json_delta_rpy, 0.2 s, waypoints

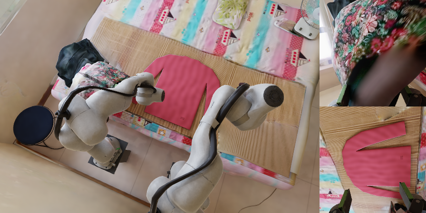R 469 -311 491, 28 10 -95, -96 6 -28, 87. L 376 343 219, -6 92 -39, 3 -39 -92, 88. Camera 70 -92 1338, 25 11 -96, 38 -92 -1

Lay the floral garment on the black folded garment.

{"right": {"position": {"x": 0.0, "y": -0.1, "z": 0.0}}, "left": {"position": {"x": 0.2, "y": -31.0, "z": 2.0}, "rotation": {"roll": -7.1, "pitch": -0.2, "yaw": 0.0}}}
